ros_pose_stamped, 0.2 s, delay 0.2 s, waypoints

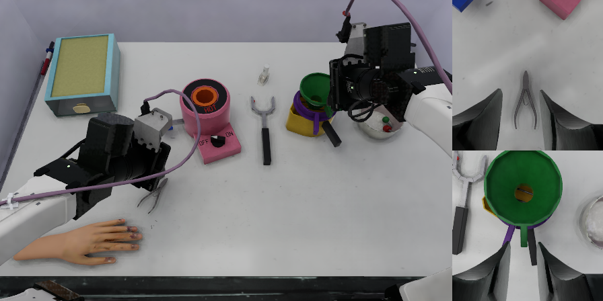R 421 -230 171, 70 13 -71, 18 -98 0, 25. L 296 167 88, 61 -35 -71, -51 -86 -1, 38. Camera -35 16 727, 51 -1 -86, -1 -100 1
right_pose: {position: {x: 0.4214, y: -0.2299, z: 0.1712}, orientation: {x: -0.920, y: -0.085, z: -0.382, w: 0.033}}
right_gripper: {position: 0.0254}
left_pose: {position: {x: 0.2964, y: 0.1667, z: 0.0882}, orientation: {x: 0.891, y: -0.246, z: 0.369, w: 0.097}}
left_gripper: {position: 0.0381}

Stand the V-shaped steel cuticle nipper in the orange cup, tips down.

right_pose: {position: {x: 0.4214, y: -0.2299, z: 0.1712}, orientation: {x: -0.920, y: -0.090, z: -0.380, w: 0.033}}
right_gripper: {position: 0.0267}
left_pose: {position: {x: 0.2951, y: 0.1638, z: 0.0404}, orientation: {x: 0.892, y: -0.247, z: 0.367, w: 0.097}}
left_gripper: {position: 0.0372}
